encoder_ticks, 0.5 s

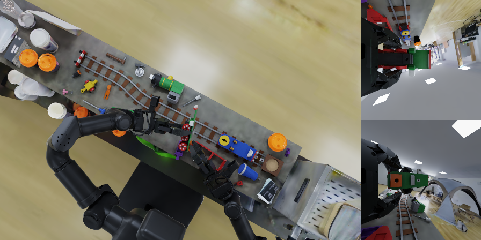R joints -24 -48 42 -128 -127 10 -3, 408 65 211, 42 90 10, 27 -2 -96, 80. L joints 51 117 27 -115 155 12 -47, 450 77 222, 33 -94 11, -26 2 96, 68. Camera 389 102 1438, 6 4 -100, 52 -85 0
1774,1499,2529,589,601,2158,2014,80,2623,3381,2356,744,3810,2187,1518,68

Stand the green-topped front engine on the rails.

1754,1530,2543,604,612,2154,1995,78,2623,3381,2356,744,3810,2187,1518,27
